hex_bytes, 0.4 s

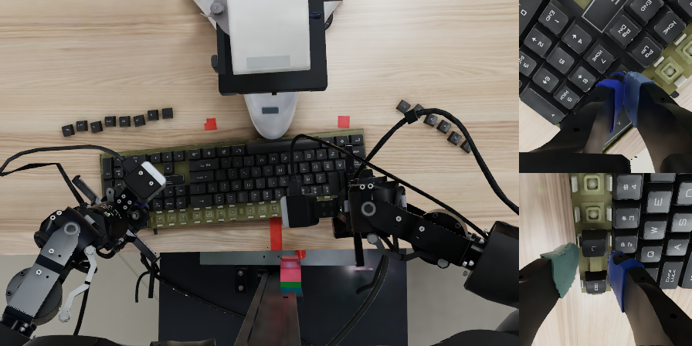R 94 804 10, -7 100 3, -9 -4 99, 21. L -218 814 5, 18 96 20, 71 1 -71, 0. Camera 853, -4 100 7, 100 4 0

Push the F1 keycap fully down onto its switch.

7F87E282999B768831FFF7BE81C8107F97F47F7FFF
